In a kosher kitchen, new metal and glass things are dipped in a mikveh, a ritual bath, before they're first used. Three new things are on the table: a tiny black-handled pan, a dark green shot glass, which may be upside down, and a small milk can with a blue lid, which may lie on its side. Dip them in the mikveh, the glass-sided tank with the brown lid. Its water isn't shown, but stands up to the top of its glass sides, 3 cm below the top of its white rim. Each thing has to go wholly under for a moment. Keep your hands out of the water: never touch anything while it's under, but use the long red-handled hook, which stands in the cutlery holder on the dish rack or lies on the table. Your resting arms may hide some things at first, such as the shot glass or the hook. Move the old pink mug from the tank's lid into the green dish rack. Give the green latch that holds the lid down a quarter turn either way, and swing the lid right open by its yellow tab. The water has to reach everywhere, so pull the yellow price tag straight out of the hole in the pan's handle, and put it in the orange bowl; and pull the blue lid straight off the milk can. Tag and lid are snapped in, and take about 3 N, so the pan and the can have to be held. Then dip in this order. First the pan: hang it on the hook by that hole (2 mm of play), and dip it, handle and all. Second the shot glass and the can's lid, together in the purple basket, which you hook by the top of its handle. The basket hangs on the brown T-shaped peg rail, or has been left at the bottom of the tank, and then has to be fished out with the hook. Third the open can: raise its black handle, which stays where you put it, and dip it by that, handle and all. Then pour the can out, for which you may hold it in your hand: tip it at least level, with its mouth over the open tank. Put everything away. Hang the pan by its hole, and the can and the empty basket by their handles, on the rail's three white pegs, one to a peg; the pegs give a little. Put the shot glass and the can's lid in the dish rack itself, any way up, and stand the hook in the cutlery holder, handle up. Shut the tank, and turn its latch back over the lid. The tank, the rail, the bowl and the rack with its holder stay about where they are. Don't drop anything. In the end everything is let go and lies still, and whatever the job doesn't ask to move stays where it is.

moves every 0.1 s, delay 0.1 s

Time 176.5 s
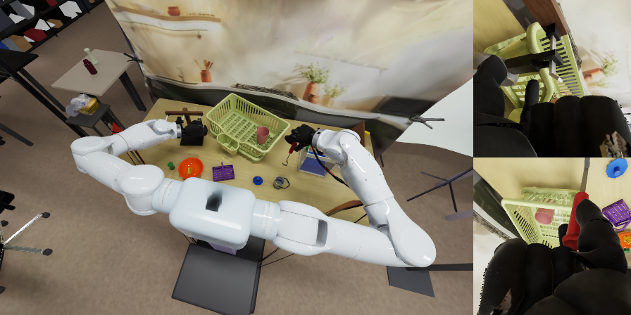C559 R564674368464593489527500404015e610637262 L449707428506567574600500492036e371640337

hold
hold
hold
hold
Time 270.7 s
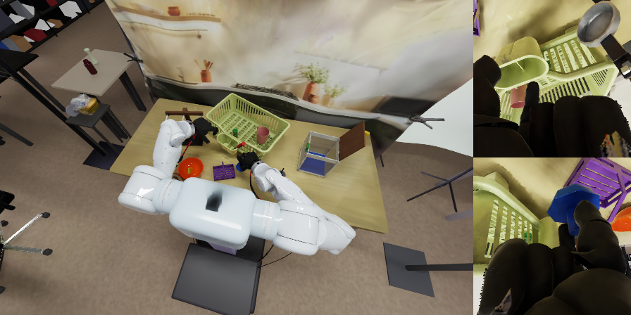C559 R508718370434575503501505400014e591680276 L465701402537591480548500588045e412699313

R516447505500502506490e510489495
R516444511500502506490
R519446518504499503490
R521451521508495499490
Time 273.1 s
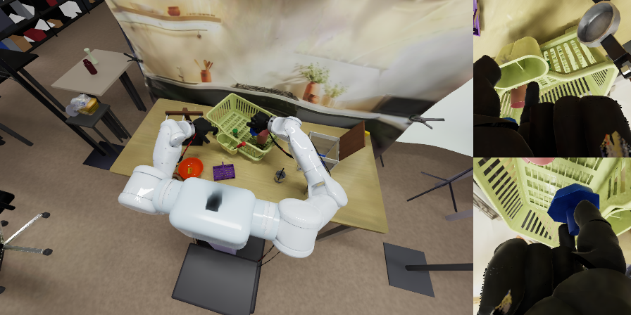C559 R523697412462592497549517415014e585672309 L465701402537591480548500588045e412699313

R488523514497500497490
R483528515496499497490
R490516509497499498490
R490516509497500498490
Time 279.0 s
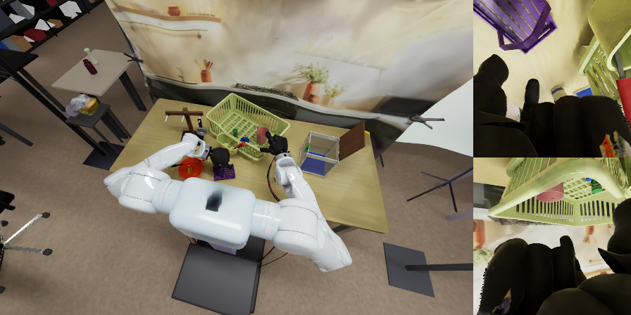C559 R541698387437559550460530413062e583686259 L483724369503597475599500512034e383677325

R512518473500510507506
R514520473501511508506 Le491483512
R512520475500510508500 Le491482513
R513522477500511507505 L498501501
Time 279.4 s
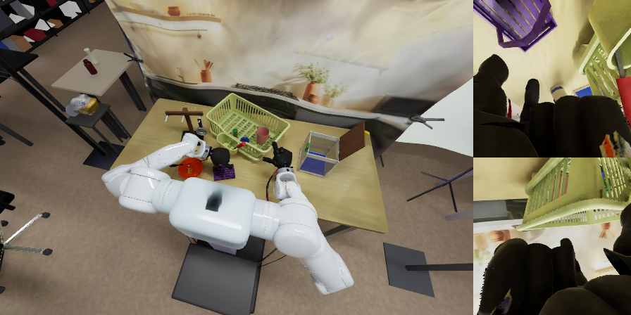C559 R546704376439552560444526421068e578684245 L484724369504597474599499512034e382675327

R514523478501512507500
R513525480499510507500
R514526482499511507500 Le495488508
R515528483500513507500e471503484 Le494487508
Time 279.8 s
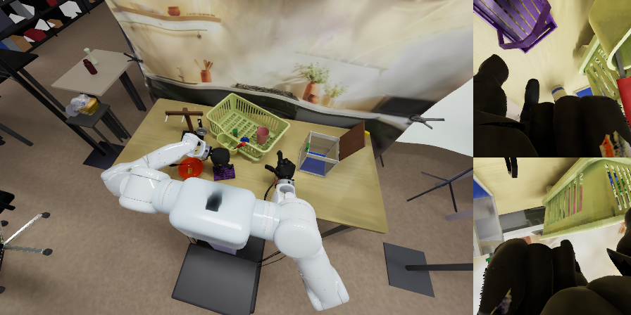C559 R552713368446544571429521433072e569683234 L484724369504597474599499512034e381673328

R513529483499511506500 L498501500
R513529484499511506500
R515530485500512506500
R513530486500511506500
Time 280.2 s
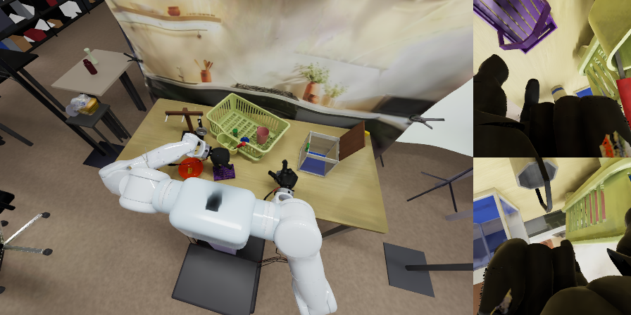C559 R557723362454540579418515444072e560684230 L483724369503597475599500512034e380671330

R514530486499511506500
R514529485499512506500 Le497492506
R513527486500511505500 Le497492506
R507518491500507504500
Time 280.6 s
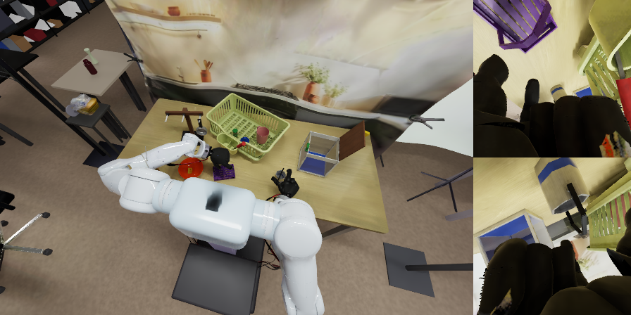C559 R564735356465536586409507460072e551686229 L483724369503597475599500512034e380669331

R506514493500505503500
R507513494500505503500
R507514493499506503500
R506511495500505502500
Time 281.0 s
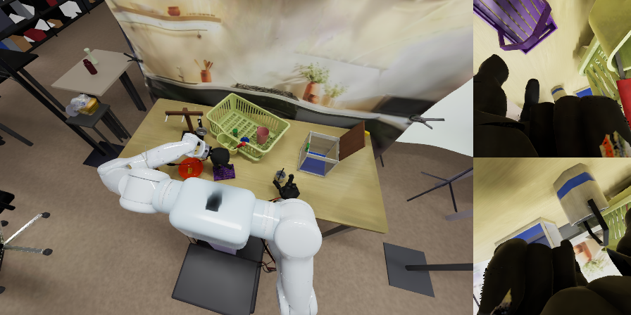C559 R566740353469536588406504466072e547687229 L483724369503597475599500512034e379669331

R504509496501504502500
R504508497500503502500
R503507498500503502500 Le498494504
R503506498 Le498493505
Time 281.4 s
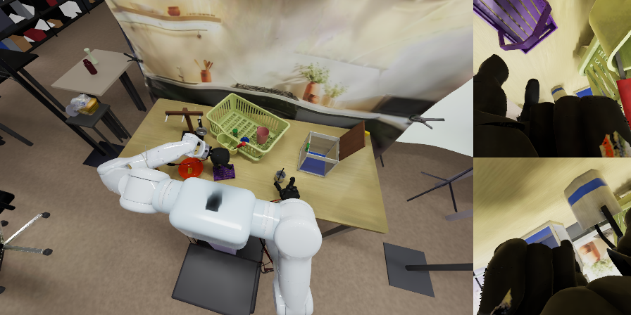C559 R568743352473535590404501471072e544687230 L483724369503597474599500512034e379668331

R503506497500502501500
R503505497500503501500
R501503499
R501502500
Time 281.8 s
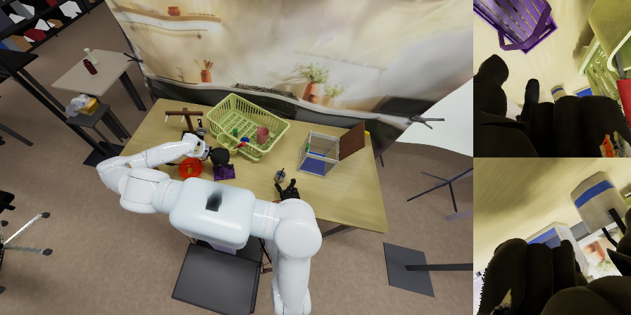C559 R569745350476534591403500474072e543688230 L483724369503597475599500512034e379667332

hold
hold
hold
hold
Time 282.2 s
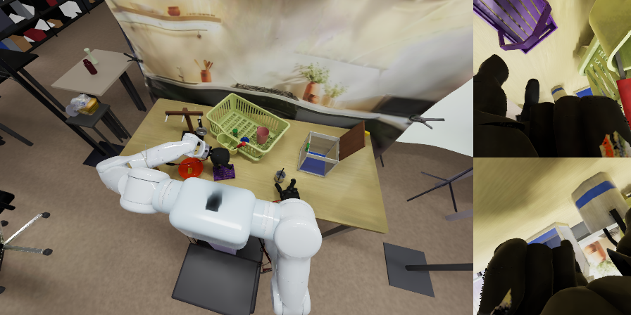C559 R569746350476534591403500474072e543688231 L483724369503597475599500512034e379667332

R499507509 L499509502
R497513516 L499517503500499500500
R496513518501499501500 L498519503
R497507511 L499511500
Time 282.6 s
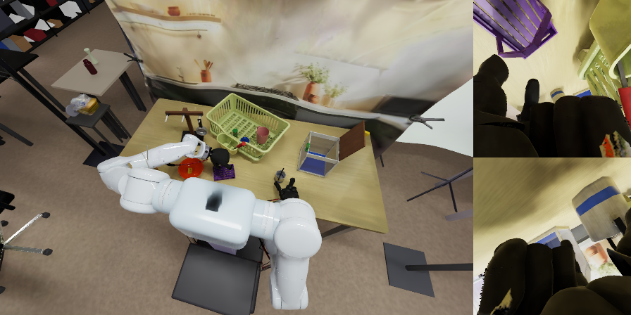C559 R568750355476534591403500474072e542691235 L483729371504597475599500512034e380668332

R497503509 L500510500499499500500
R496502510 L501512499
R496501511 L499513498
R497501506 L500507498
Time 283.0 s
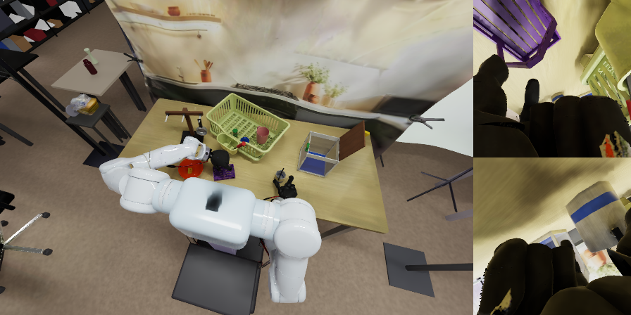C559 R568750359476533591403500474072e542693238 L483733371504597474599499513034e380669332

R497501505 L500505498
R497501506 L501506498
R496500508 L500507497
R496500507 L500507497
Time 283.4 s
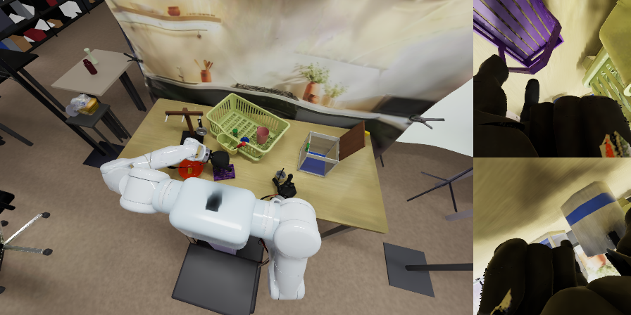C559 R567750361476533591403500474072e542694240 L483734370504597474599500513034e381670332

R497501506 L500506498
R498501504499499500460 L501504498500500500467
R498501502499499500460 L501502499500500500467
R499500500500500500460
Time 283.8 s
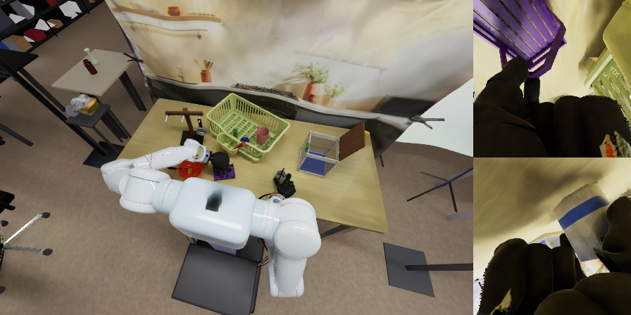C559 R567750363475534591403499474053e542695241 L483736370504597475599499514007e381670332

R499500500500500500460 L500501499
R499501500500500500460
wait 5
R499487500 L500497499
R499473500 L500492499
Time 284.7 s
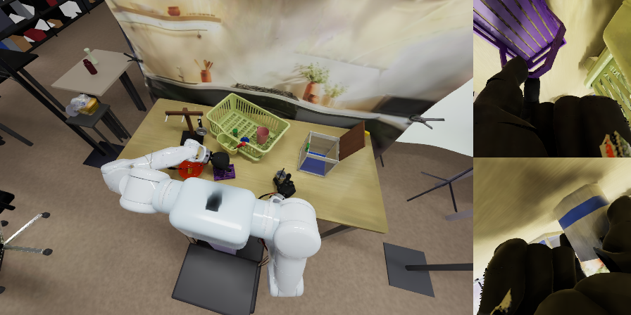C559 R566750363475534591403499474053e542695241 L483736370504597474599499514007e381670331

R507463500 L500489500
R514462500 L500488502
R515471500 L500490503
R518473500 L500493503
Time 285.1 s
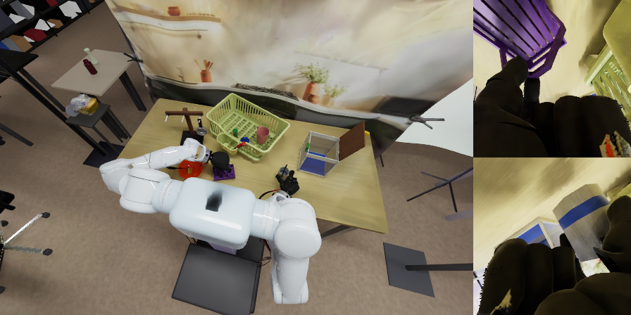C559 R569737363475534591404499474053e545692236 L483733369504596474599500513007e380670331

R522472499 L500496503
R526467500 L500497503
R517477500 L500497503
R517477500 L500497503
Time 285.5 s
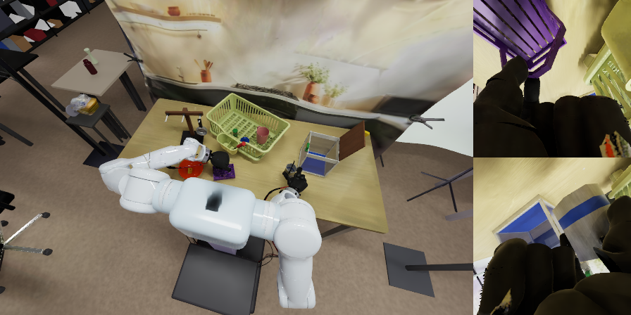C559 R577729362475534591404499474053e549690234 L483732369504596474599500513007e380669331

R521474499 L500497502
R526466500 L501498501
R517477500
R517477500
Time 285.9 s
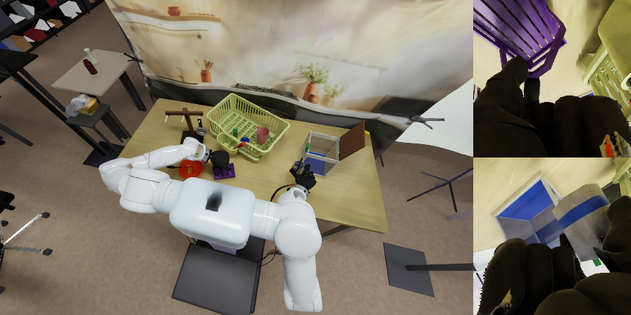C559 R584720362475534591404499474053e554688233 L483732370504597474599500513007e380669332

R521473499
R526466499
R517476500
R517477501
